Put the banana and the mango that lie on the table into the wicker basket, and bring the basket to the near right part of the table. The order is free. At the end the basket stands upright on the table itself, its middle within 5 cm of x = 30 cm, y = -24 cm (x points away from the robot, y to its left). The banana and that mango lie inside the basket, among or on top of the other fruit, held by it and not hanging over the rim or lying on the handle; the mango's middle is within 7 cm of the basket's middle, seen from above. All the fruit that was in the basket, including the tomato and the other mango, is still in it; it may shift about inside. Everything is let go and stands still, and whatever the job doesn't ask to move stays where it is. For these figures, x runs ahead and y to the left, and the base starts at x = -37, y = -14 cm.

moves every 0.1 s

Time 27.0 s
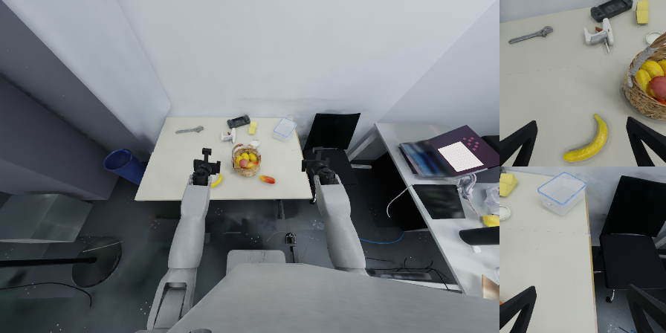C559 R590677364510560580599487497089e578650212 L445679364493561579599516496089e451650213 E500560

B505502500
B510503500
L501498501 B514504500
B517506500
B518506500
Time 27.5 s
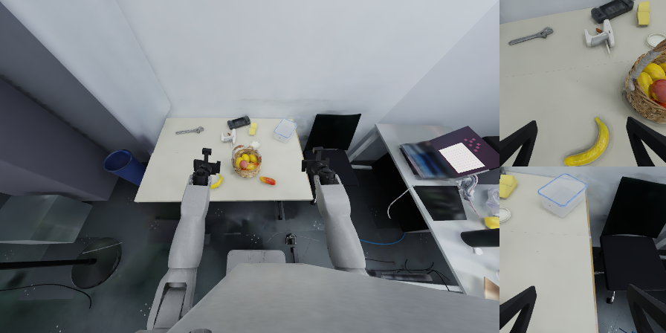C560 R582676366509560580599487499089e572649214 L438678365492561579599516497089e445649214 E500560

B518506500
B519506500
B519506500
B519507500
B519507500
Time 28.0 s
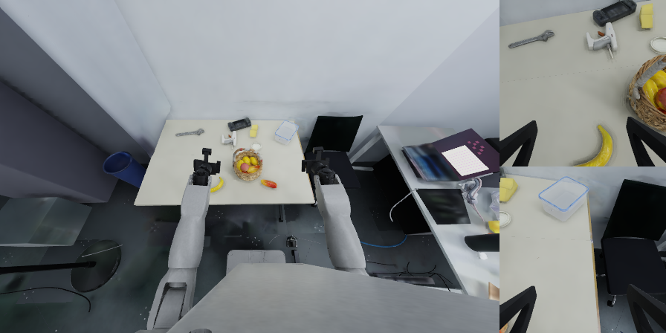C559 R587678363509560580599487499089e577651211 L442680362492561579599516498089e449650211 E500560

B518507500
B518507500
B518506500
B518506500
B519506500
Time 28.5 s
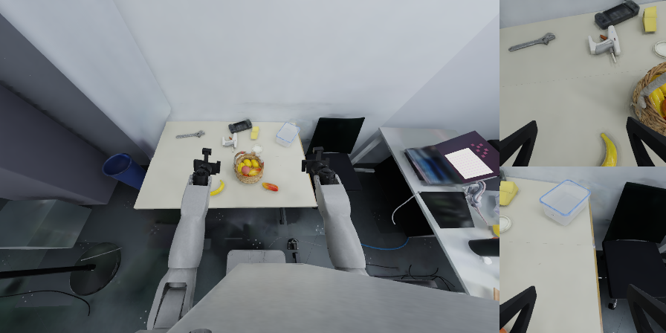C560 R591681360509560580599487499089e581654208 L446684359492561579599516498089e454654207 E500560

B519506500
B519507500
B519507500
B518507500
B518507500
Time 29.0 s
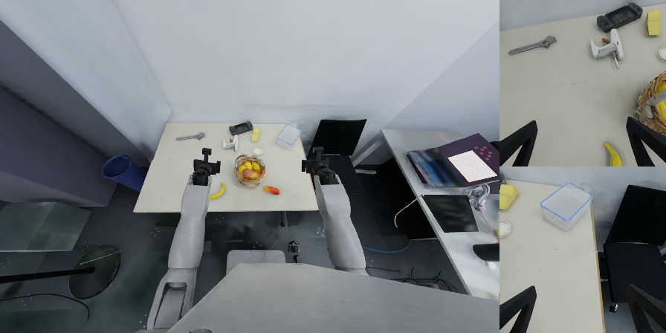C559 R591677369509560580599487499089e581650217 L446679368492561579599516497089e453650216 E500560

B518506500
B514505500
B509503500
B505502500
hold
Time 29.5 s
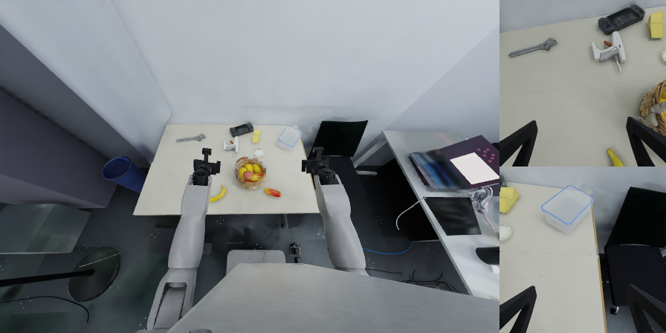C559 R585677362509560580599487498089e575650210 L441679362493561579599516497089e445649211 E500560

hold
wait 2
R490509494496493498500 L498509493497508501495
R480519489492486496500 L497519485494515503495
R473530482488480493495 L491528476491522506491
R477536479486478490495 L482536470489525507494
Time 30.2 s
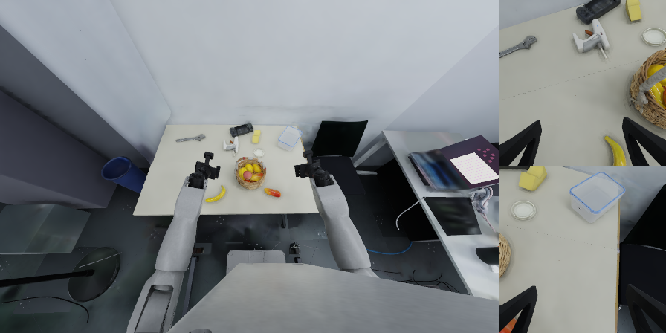C559 R573685357495568573596484522086e584648210 L442685358508567574596516475080e433647209 E500560

R477537478486476489493 L486540467488529507491e423475495
R476535480486475490500 L489543465487533507494e422470502
R475531484486476490495 L486547461486536508491e425467507
R477529487487476490500 L484550458484539509494e427463514
R477528488488476491495 L479551456484540510491e432462521
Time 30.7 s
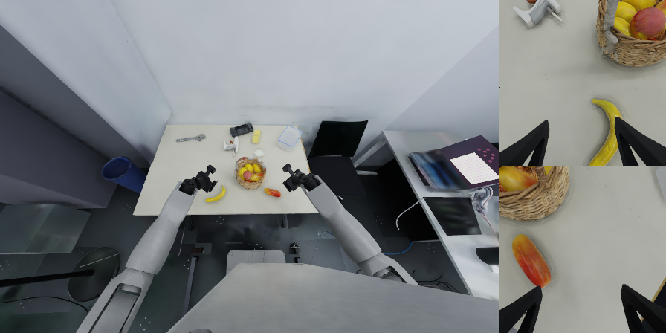C559 R555705344479587545573484566077e603642219 L443702343531579553575514436064e408638210 E500560

R476530487488476490500 L477549458484541510494e442464528
R476530488488476490500 L475546460484540510500e454468532
R474528489488476491500 L473544463485537510500e467474533
R478523494490480492500 L475530477490527508500
R480519497491482494500 L482518490494519505500
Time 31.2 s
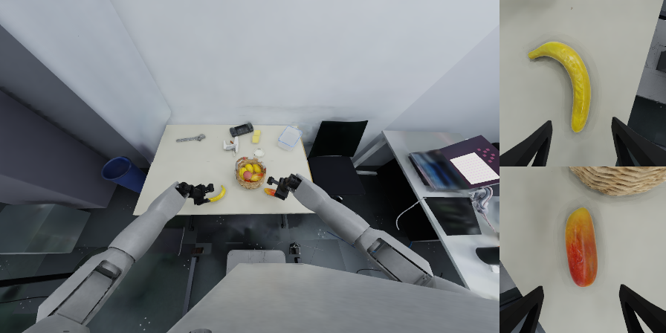C559 R541722333480597514538495592074e608637237 L434723325539591512526501403060e392627221 E500560

R489508503496491497500 L496507498498510502500
R497498509e492501505 L501502501
R501496506e495503498 L500499503
R498502496
R498504494
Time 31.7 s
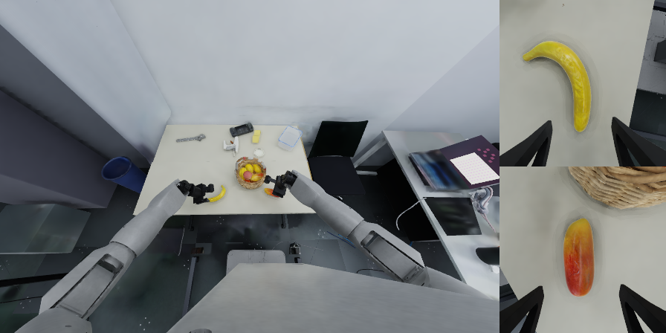C559 R539722336481597512534495594074e605637242 L434724325539592509520501402060e392627225 E500560

R499503496
hold
hold
hold
R502512503500498500500 L504512501
R502525504500497500500 L507524502500501499500
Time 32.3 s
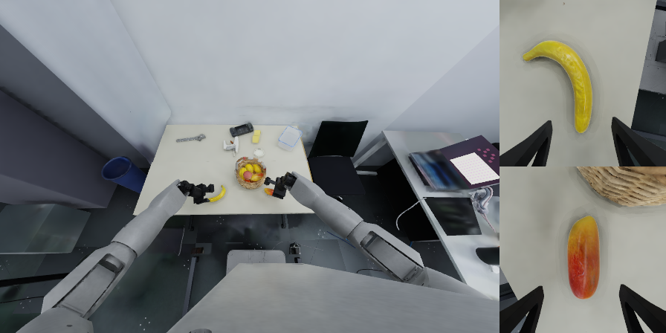C559 R540726335481598511532496595074e604637241 L434726325539592509520501402060e394628225 E500560

R502533505 L510533502
R495534504500498500500 L512535501
R491527504 L510526504
R492520505 L507520504
R495510505 L504512503
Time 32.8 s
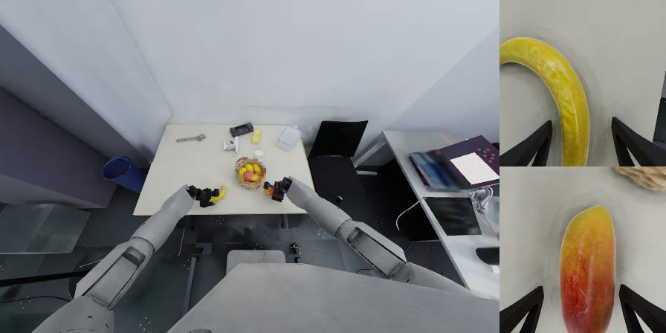C559 R540741335481598509530497595074e596639244 L439741325540591508519500402060e403633229 E500560

R497504504 L502506503
R498500504501500500460 L500501502500500501460
R498498504501500500460 L499500502500500501460
R498498503501500500467 L500499502500500500468
R498498502500500500487 L500499501500500500485
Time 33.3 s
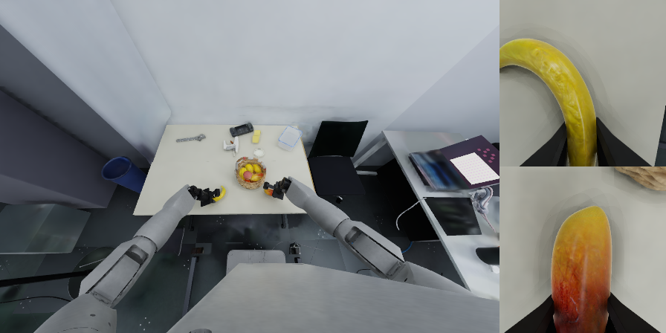C559 R540742336481598510530497595036e595639244 L439741325540591508519500402026e404634230 E500560

R498499502500500500491 L499500501500500500487
R497498503501500500491 L499500501500500500488
R498498502501500500491 L500499501500500500488
R501491500 L502480501
R503484499 L505461501500501501490
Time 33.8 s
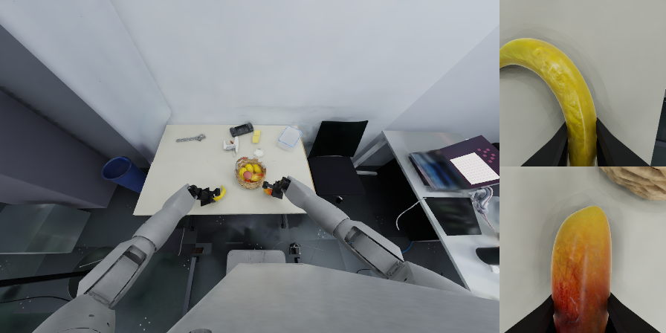C559 R538739336480597511530496595036e596639244 L440738326539592507519500402025e403633230 E500560

R507477498 L516443505501502503490
R518476497 L522438508502502505490
R526474495 L539442513503504506490
R529473492 L547449518503504507490
R528475491 L560459524503505509490
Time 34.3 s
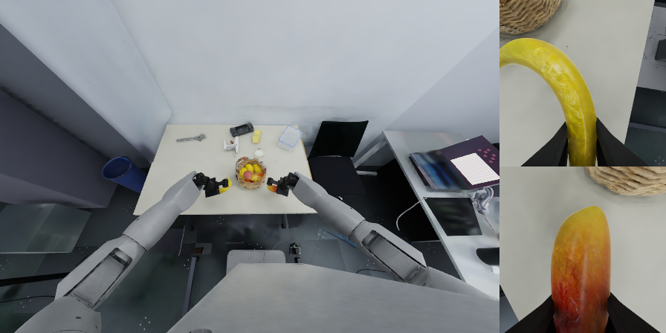C559 R545725336480597511529495595036e607636241 L454712330527596508514504401025e398628232 E500560

R527478491 L566465530504506510490
R523481493e519494488 L569476537505506511490
R519484493e515496489 L570483540505506512490
R511493494 L561495538504505512490
R503500494 L552503535504505511490e552505542
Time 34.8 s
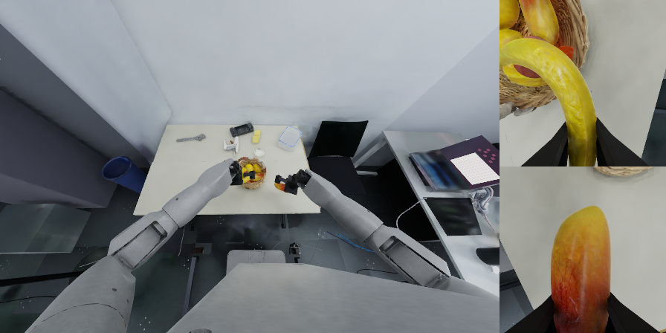C559 R554716335480597512530494595036e615633237 L484706345507599512502512401025e414631252 E500560

R501503495 L531501523502503505490
R501502496 L513497509
R501502497 L497499501
R501502497 L492502499
R500501498 L496502499
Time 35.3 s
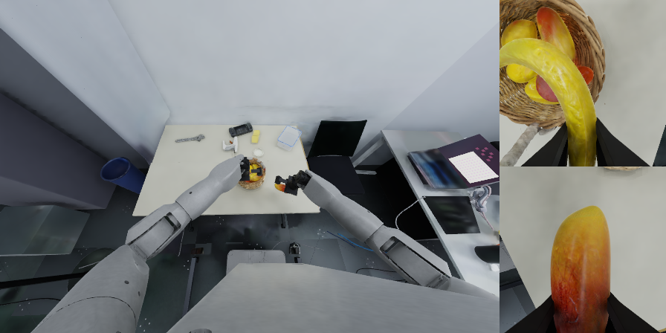C559 R554717334481597512530495595036e616633237 L490705350505599514500514401025e423632258 E500560

hold
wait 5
L507509505501499502490
L514518511503498505490
L520523516503498505490
L529523515502499503490
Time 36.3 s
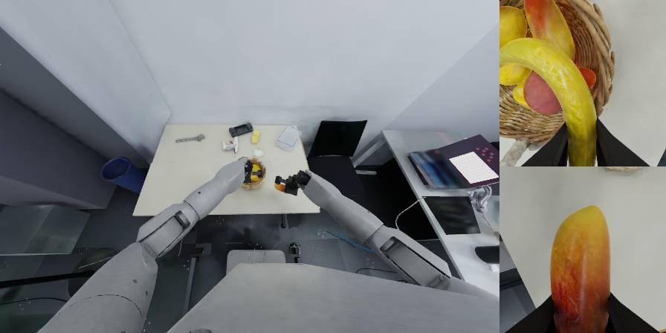C559 R554717334481597511530495595036e616633237 L492715352498599514502514401024e430634259 E500560

L523516515502499502490
L516513511502500502490e529505503
L508508505e518505498
L503504502
L501503498500500500517
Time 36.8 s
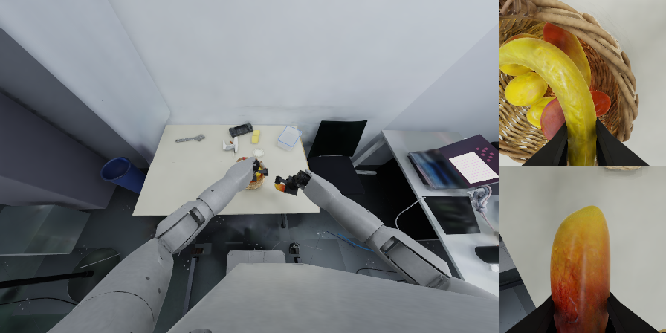C559 R554717334481597511530495595036e616633237 L499718357496598517503517402026e441635261 E500560

Re496503498 L501502498500500500517
Re496503498 L501501500500500500512
hold
hold
hold
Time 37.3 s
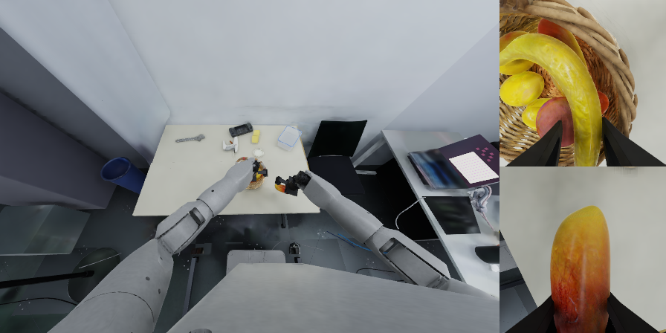C559 R554718333481598511530495595036e615634236 L498719356496598517503517402039e440635260 E500560

L492487497504497495500
L485475494507494490500
L469474486506493488500
L456482481505493491500
R486495504507499496490 L445486476504494492500e456505450
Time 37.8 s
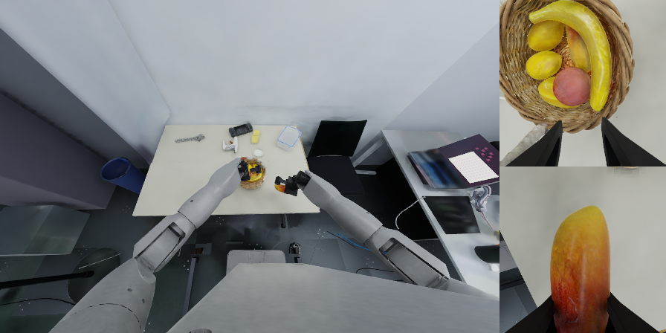C559 R554717334483598513530493595036e614634236 L487707354510595528516526405039e425637247 E500560

R472490508514499493490 L441486473503495492500e457502448
R451483511519499491490 L436487473503496493500
R439482510521499489490e458521491 L433489473503497495500
R446485510517500491490e456520492 L440496479501498498500
R455490507512501494490 L455498485500499499500
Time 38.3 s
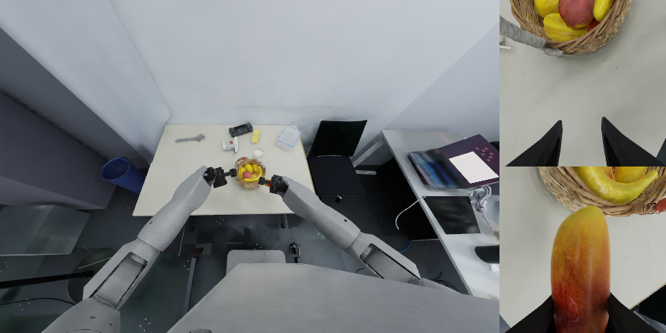C559 R533710340499591543525459588036e601641234 L457701344516593533525529408039e406635228 E500560

R471493506508501495490 L474499489
R486494508507502495490 L486497492
R492493511507502496490e477508493 L487497495500500499500
R489493509506501496490e473510490 L484496497501499499500
R478495507507502495490 L476497494
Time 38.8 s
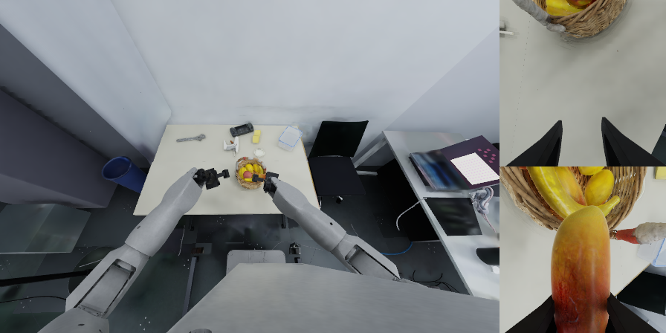C559 R528705347510583555523444580036e588645232 L449699343519592535526529408039e400632223 E500560

R466498504507501493490 L469497491500499499500
R465497507508502492490 L465496491
R465494510509502493490e437508486 L464496492501499499500
R460495523513502488490e425502497 L461495491
R454497535516502482490e411493509 L457495489500500499500
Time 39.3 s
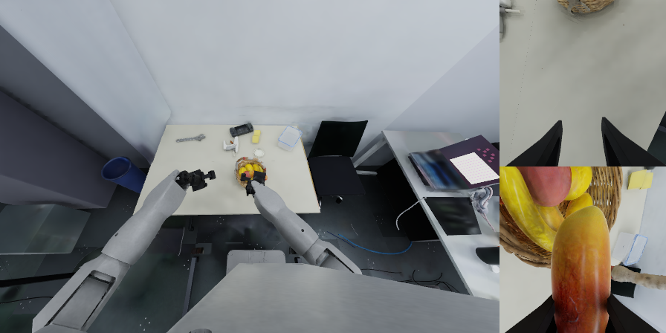C559 R515704353525570567514429569036e563648229 L432697340521591536528530409039e392628217 E500560

R457504540513499481490e419487522 L471498492
R460506546512496481490e427481533 L488501496
R470501538508496487490e450484529 L501502498
R479497523504497494490e471489519 L506502498
R490496508 L503500499
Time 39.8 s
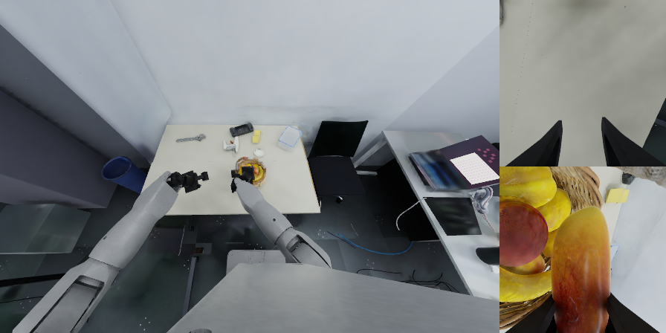C559 R502704366533556576498420559036e542643237 L425697338520591536528530409039e389625215 E500560

R499497502
R506505499
R505504499
R503502499
R502501499
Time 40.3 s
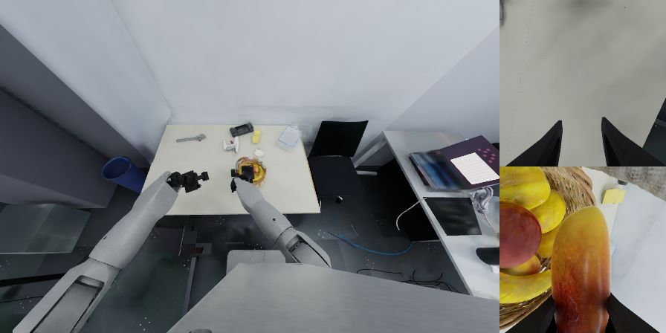C559 R503704366533555576498419559036e542643238 L425696338520591536528530409039e389625215 E500560

hold
hold
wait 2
R502509512497496498490
R503519524495493497490
R507519528492489495490
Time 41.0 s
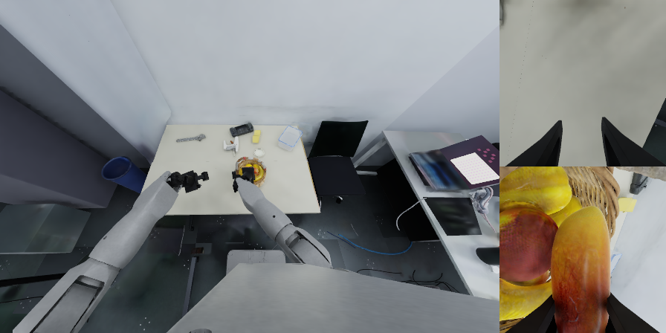C559 R504712369529560574491424565035e542642242 L425696338520591536528530409039e389625215 E500560

R507509530492487495490
R507506524494488496490
R511510517495491496490
R509508509497496497490
R505505502
